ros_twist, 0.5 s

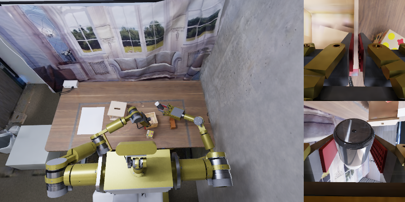R 568 -169 202, 52 82 -24, -84 54 2, 44. L 464 -65 89, 8 -34 -94, -98 -22 0, 5. Camera -148 -44 1482, 52 -3 -85, -5 -100 1

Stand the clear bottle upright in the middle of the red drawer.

right_twist: {linear: {x: 0.000, y: 0.000, z: 0.000}, angular: {x: 0.00, y: 0.00, z: 0.00}}
right_gripper: {position: 0.031}
left_twist: {linear: {x: -0.002, y: -0.006, z: -0.005}, angular: {x: -0.01, y: 0.00, z: -0.02}}
left_gripper: {position: 0.028}
